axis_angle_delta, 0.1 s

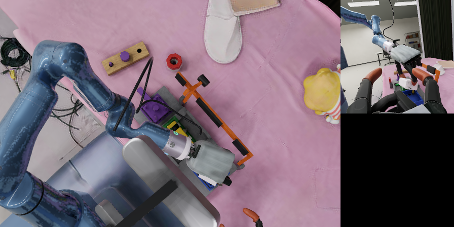R 284 -171 208, 18 97 15, 97 -16 -17, 59, tips 29 92 127, 23 141 141, 4 69 73, -14 77 68, -33 79 67. L 331 -52 126, 4 -12 -99, 33 -94 13, 49, tips -17 89 124, -3 132 151, 7 71 81, 25 77 72, 45 80 77. Camera 223 -9 1374, 10 11 -99, 74 -67 0

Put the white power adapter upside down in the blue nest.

right position: 0.0 0.0 0.0; gripper: 6.6; thumb: 0.0 0.0 0.0; index: 0.0 -0.1 0.0; ring: 0.0 0.0 0.0
left position: 0.2 0.4 -0.6; rotation: 0.58 -0.62 -0.52 9.5; gripper: 0.0; thumb: 0.0 0.0 0.0; index: 0.0 0.0 0.0; little: 0.0 0.0 0.0
